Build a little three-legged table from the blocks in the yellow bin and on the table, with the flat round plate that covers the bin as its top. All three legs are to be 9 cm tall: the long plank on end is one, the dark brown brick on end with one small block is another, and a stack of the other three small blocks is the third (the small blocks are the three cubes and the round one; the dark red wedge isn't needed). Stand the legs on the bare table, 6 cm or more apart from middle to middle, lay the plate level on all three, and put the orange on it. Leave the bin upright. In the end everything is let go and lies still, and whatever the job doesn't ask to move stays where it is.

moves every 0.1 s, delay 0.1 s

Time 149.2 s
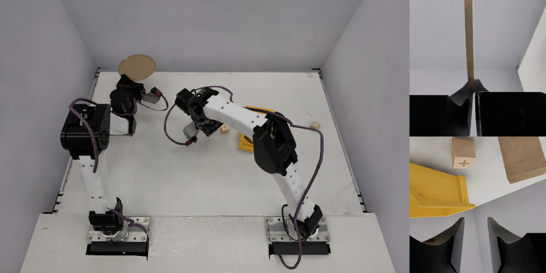C560 R526692383532586539442485580032 L422680426501501600499600499005

R516487497502522526500
R515488497502523526500
R515489495502523526500
R514488495502523526500
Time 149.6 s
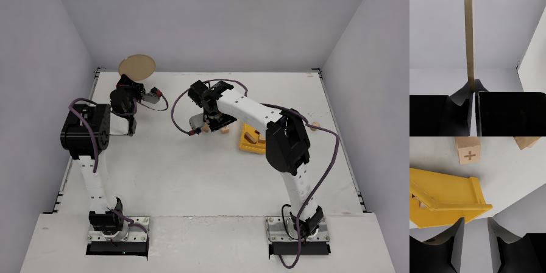C560 R533692382524591533463477590032 L422680426501501600499600499005

R512487496502523526500
R511487496503523527500
R509487496502524527500
R508488495502524527500
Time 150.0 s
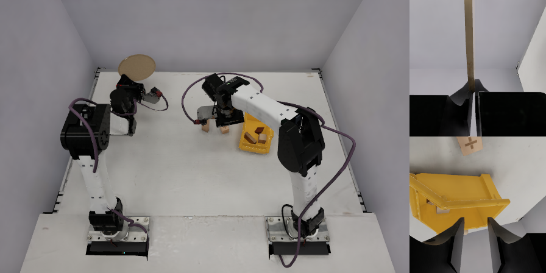C560 R540692380514595528487474596032 L422680426501501600499600499005

R506487496502524527500
R505488495502523526500
R504488495502523526500
R502487496503523526500
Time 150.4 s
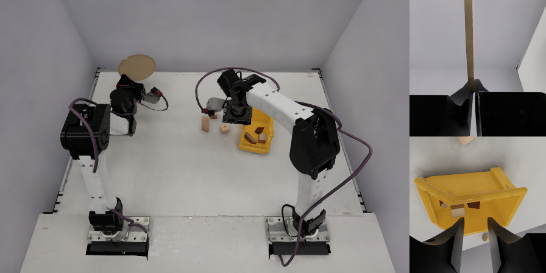C560 R546693377503597525516475596032 L422680426501501600499600499005

R500487497503522526500
R499488498503522526500
R498489499502522526500
R498492499502522526500
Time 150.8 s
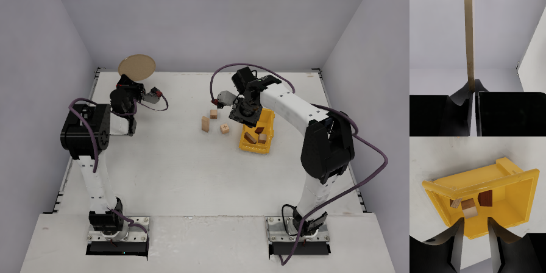C560 R550693374493597524536480591032 L422680426501501600499600499005

R497494499502522527500
R496497499502522527500
R494498500503521528500
R493498503504520527500
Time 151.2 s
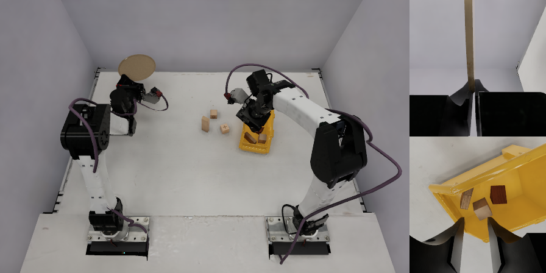C560 R554697371482596524558491581032 L422680426501501600499600499005

R491498505504518525500
R489493508505514521500
R487491511506510518500
R487490511506507515500
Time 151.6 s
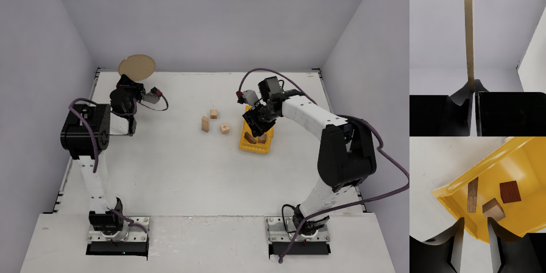C560 R555702368473593525572502570032 L422680426501501600499600499005

R488490510507506513500
R490491510506504511500
R491491510506503510500
R491489511507502509500
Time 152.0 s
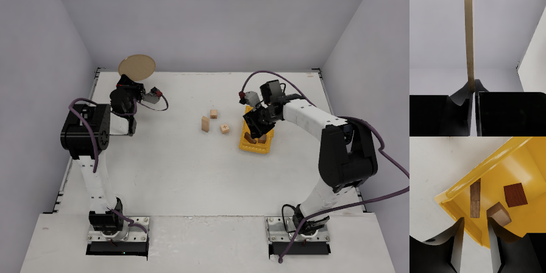C560 R554704368469591527575506566032 L422680426501501600499600499005

R491489511506502508500
R492490509506501507500
R492488510506501507500
R492488509505501507500
